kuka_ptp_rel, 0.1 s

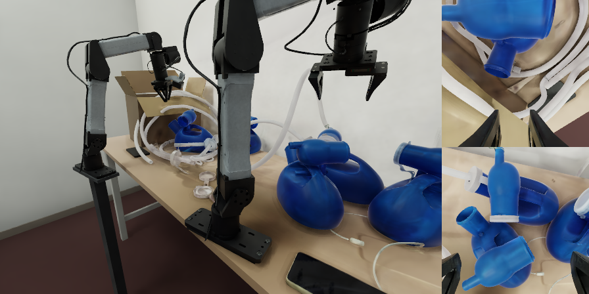R joints -40 89 109 -88 -17 -38, 270 -475 308, 46 0 -89, 1 -100 1, 98. L joints -14 101 117 -93 -8 54, 340 248 268, 25 7 -97, -89 -38 -26, 27. Camera -312 -514 333, 78 54 -30, 57 -82 0

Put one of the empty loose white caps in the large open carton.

L: PTP_REL {A1 -4.21, A2 0.85, A3 -0.96, A4 0.28, A5 0.27, A6 -0.47}
L: GRIP(27.3)
